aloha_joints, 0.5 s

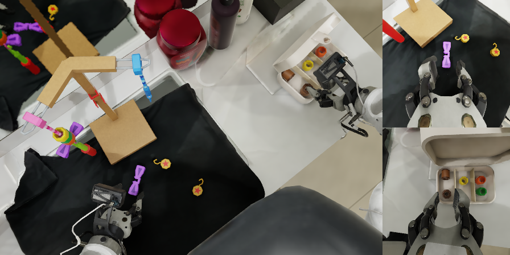R joints -20 29 -24 -124 -17 4 -4, 264 -453 74, 72 9 -69, 12 -99 0, 35. L joints -3 -39 52 -118 11 20 15, 330 97 44, 47 -64 -60, -78 -63 7, 44. Camera 211 -7 980, 17 -13 -98, -61 -79 0
[-0.048, -0.689, 0.902, -2.065, 0.189, 0.357, 0.260, 0.36, -0.357, 0.512, -0.414, -2.173, -0.289, 0.071, -0.075, 0.29]

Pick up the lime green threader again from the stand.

[-0.048, -0.689, 0.902, -2.065, 0.189, 0.357, 0.260, 0.37, -0.367, 0.568, -0.383, -2.208, -0.295, 0.038, -0.056, 0.28]
